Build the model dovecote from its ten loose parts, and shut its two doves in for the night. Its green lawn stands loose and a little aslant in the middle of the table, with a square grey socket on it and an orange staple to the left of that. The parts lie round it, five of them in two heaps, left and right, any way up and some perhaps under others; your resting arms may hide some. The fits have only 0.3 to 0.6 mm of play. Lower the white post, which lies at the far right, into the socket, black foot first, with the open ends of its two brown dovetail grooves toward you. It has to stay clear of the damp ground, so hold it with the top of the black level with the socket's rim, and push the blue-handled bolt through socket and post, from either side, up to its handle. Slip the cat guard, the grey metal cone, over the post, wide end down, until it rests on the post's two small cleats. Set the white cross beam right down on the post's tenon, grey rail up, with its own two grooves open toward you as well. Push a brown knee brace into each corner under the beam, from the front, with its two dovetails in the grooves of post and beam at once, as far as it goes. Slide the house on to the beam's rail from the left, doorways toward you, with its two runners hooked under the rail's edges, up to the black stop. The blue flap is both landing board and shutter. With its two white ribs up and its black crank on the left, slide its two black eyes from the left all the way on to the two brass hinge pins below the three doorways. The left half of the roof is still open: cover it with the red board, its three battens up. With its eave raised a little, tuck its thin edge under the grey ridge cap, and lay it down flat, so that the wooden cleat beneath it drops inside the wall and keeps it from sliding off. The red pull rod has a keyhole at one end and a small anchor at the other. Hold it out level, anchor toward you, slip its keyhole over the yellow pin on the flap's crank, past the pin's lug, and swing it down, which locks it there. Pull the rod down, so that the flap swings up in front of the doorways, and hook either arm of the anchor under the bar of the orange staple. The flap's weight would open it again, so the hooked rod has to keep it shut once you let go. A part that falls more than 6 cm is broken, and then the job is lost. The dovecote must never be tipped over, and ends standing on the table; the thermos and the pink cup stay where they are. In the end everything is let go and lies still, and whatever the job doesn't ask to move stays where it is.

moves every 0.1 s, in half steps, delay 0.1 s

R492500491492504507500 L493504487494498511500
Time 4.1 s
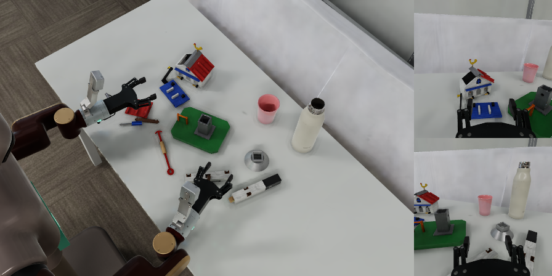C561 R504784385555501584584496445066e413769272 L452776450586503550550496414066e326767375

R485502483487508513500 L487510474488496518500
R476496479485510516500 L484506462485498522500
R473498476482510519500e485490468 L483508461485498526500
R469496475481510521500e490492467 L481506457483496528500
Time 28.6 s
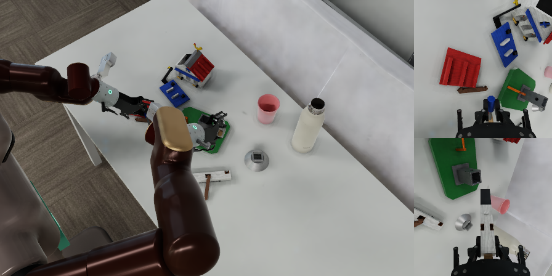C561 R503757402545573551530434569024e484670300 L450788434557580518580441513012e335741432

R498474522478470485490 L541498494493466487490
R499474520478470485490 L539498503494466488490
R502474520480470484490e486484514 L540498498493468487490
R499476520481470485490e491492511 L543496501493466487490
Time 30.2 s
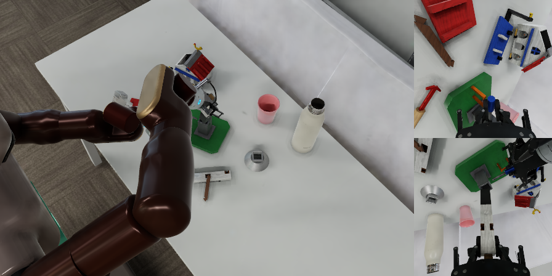C561 R496746418527583549432480571024e475662313 L475786435553568551531428563013e366764405

R493494522487468487490 L496508499
R494494521487468487490e498514519 L496500505
R495496519489470488490e503518515 L499498504
R491500521492472491490 Le504512462
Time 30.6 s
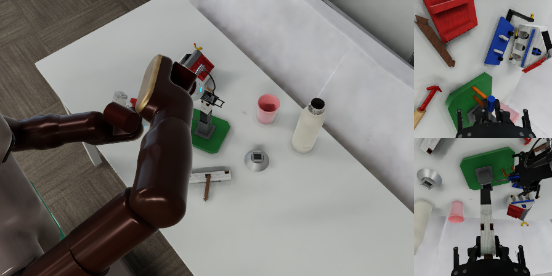C561 R495745422523585547416493553024e474663316 L475787435553568550531429564013e366765401

R492508517493478492490 Le504514460
R494512511494486495490 L497506498
R498512506495492496490
R502514501e509518502
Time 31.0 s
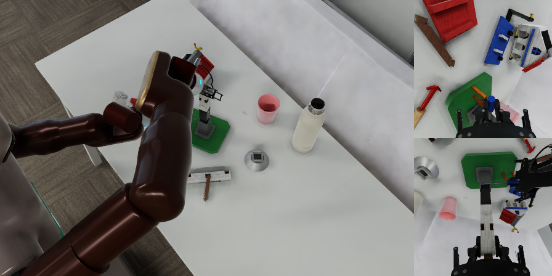C561 R493746425521586547410499543024e474666319 L475787434553568550531430564013e366767397

R503518500e514522498
R497518500499498502490 Le505506478
R499512502 Le503506480
R500504503
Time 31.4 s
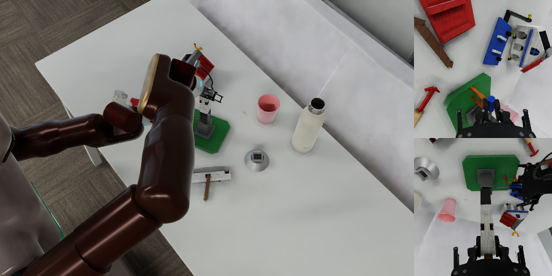C561 R494749425521586546409500542024e475668319 L475787435553568550531429564013e366767396

hold
hold
hold
hold
hold
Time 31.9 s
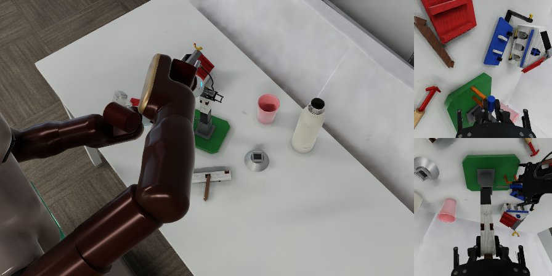C561 R494749425521586546409500542024e475669320 L475787435553568550531429564013e366767395

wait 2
R499502502
R499504504
R499506504
R498508506
R499506504
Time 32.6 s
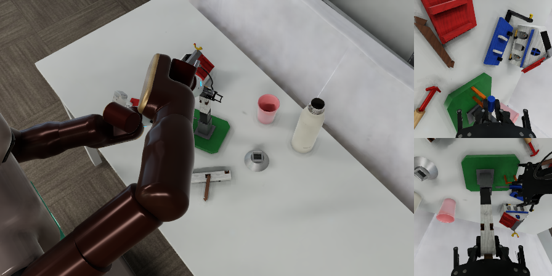C561 R493750426521586546409500542024e475670320 L475787435553568550531429564013e367767395

R500506503e510516497
R502506501e511518496
R498506499
R501504498
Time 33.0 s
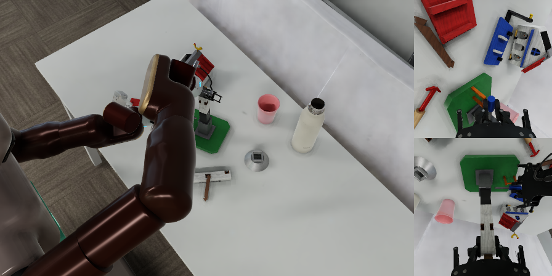C561 R493751426521586546409500542024e476672321 L475787435553568550531429564013e367767395

R501504498
R501506498
R501508498
R501512498
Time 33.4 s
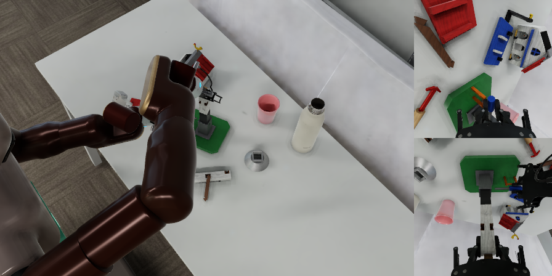C561 R493752426521586546409500542024e476673321 L475787435553568550531429564013e367767395

R501514498e511520496
R501512498e511518496
R500512497
R500512497
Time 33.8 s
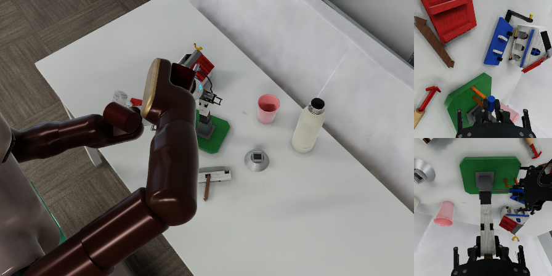C561 R493754426521586546409500542024e477675320 L475787435553568550531429564013e367767395

R500512497
R500512497
R500516497
R500516497
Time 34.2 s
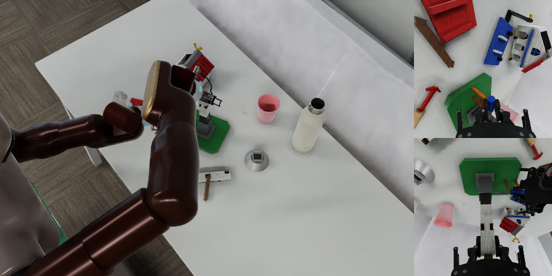C561 R493756426521586546409500542024e478676321 L475787435553568550531429564013e367767395

R500516497e510518497
R500516497e510520497
R500514497
R500516497
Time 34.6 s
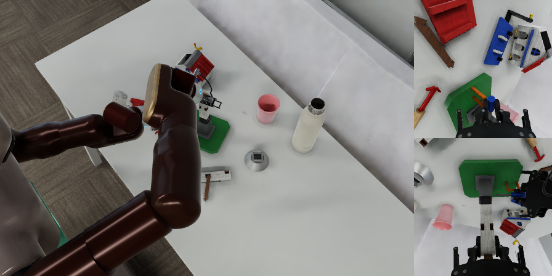C561 R493759426521586546409500542024e479678320 L475787435553568550531429564013e367767395

R500516497
R500512497
R500514497
R500518497
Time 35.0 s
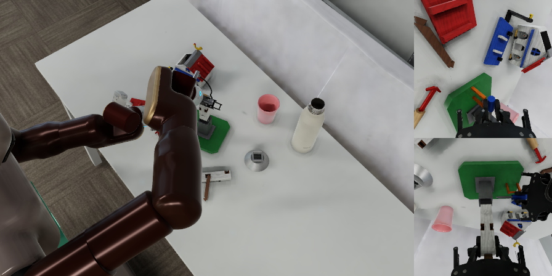C561 R493761426521586546409500542024e479680321 L475787435553568550531429564013e367767395

R500518497
R501516498e506518499
R500516500e506520499
R500512500
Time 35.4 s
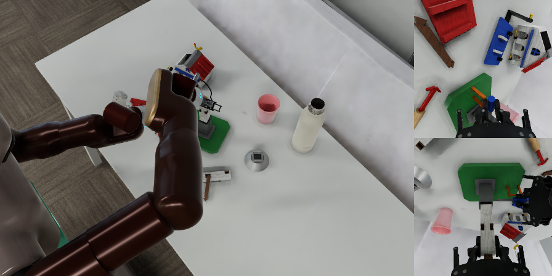C561 R493763427521586546409500542024e479682321 L475787435553568550531429564013e367767395

R500508497
hold
hold
L502500497500498500490
L505500497502496501490
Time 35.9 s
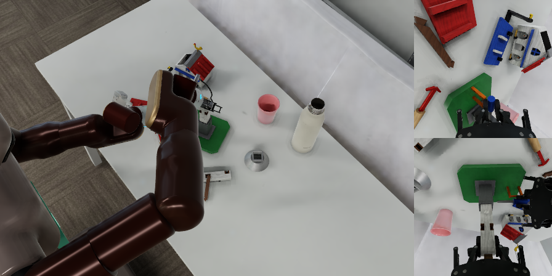C561 R493764426521586546409500542024e480683321 L475787435552568551530429564013e367767395

L508498493500494503490
L509496495502494501490
L509496495
L508500496
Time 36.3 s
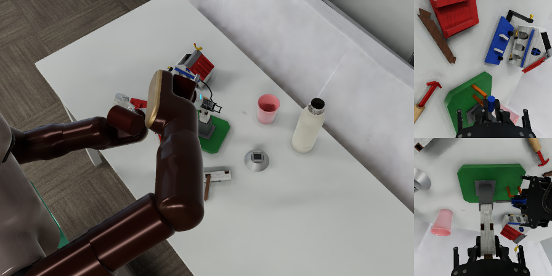C561 R493764426521586546409500542024e480683321 L476788433550569553529429565013e370767393

L507498498e511500483
L507498498e511502483
L504502498
L503500500
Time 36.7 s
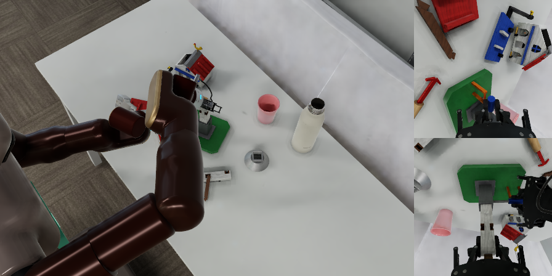C561 R493764426521586546409500542024e480683321 L477787433550568553529429564013e371767392

L500500500
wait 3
L502500501
L503500500500498503490
hold
L504500501
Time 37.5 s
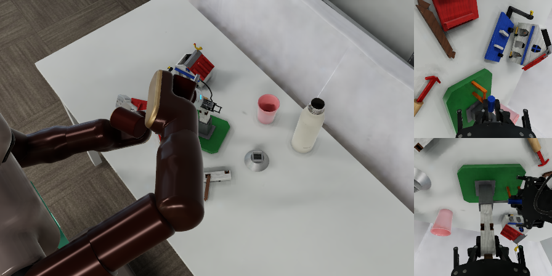C561 R493764426521586546409500542024e480683321 L478787433549569553529429564013e372767392

L503502502
L503502502
L504502501
L506500499
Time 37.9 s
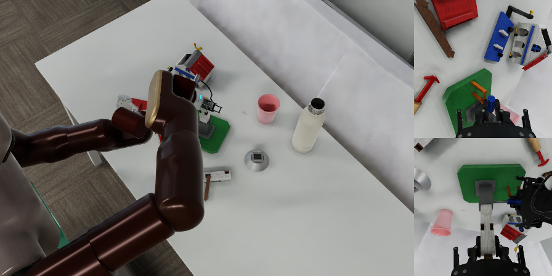C561 R493764426521586546409500542024e480683321 L478787433549569554529429564013e373766391

L510500497
L512500494
L511500496
L500500500
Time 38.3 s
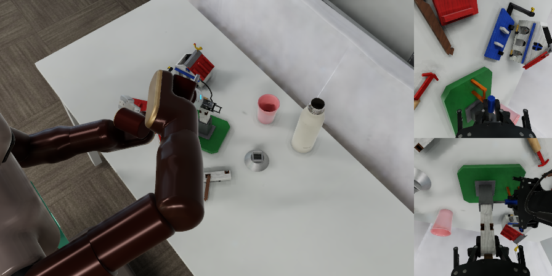C561 R493764426521586546409500542024e480683321 L480788432548569554529429565013e374766391

L500500500
hold
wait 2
R500500500500500500514
R500498500500500500514
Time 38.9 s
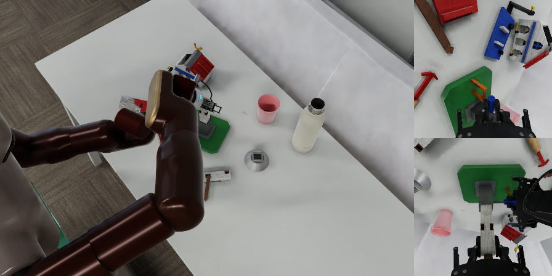C561 R493764426521586546409500542024e480683321 L480788432549569554529429564013e374766391

R500498500500500500512
R504496501
R504496501
R503496502
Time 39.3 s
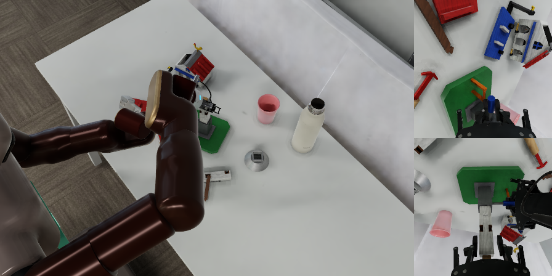C561 R493764426521586546409500542036e480683321 L480788432549569554529429564013e374766391

R503496502
R502496501
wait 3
L500498500500498503490
L498498499
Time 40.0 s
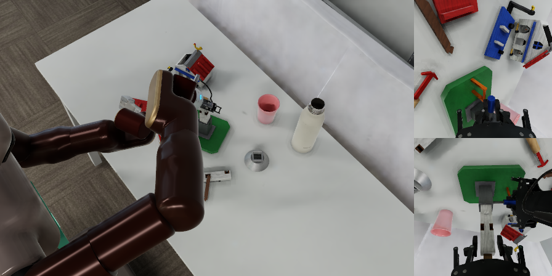C561 R493764426521586546409500542036e480683321 L480788432548569554529430565013e375766391

L500498500502498501490
L500498500502498504490
L502498497
L507498498
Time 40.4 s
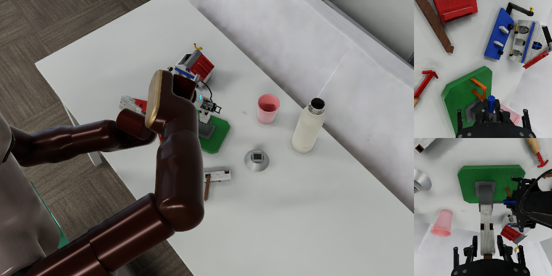C561 R493764426521586546409500542036e480683321 L480787432546570555530430564013e376765391

L511500496
L512500494e514498486
L508500496e508500486
L505500497
